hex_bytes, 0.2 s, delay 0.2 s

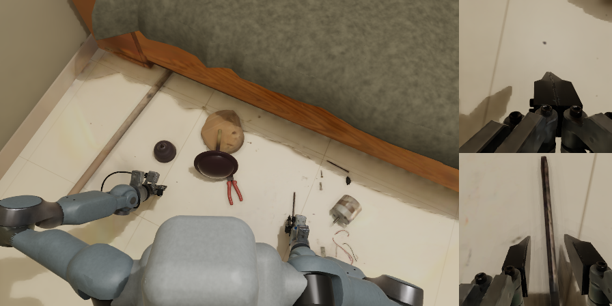R 286 1456 218, 8 77 63, 99 1 -13, 32. L -275 1403 341, 33 88 34, 94 -25 -25, 0. Camera 1484, 0 94 33, 100 0 0

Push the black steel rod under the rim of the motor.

7FB80382B800800800AF8800800800800800800FFF
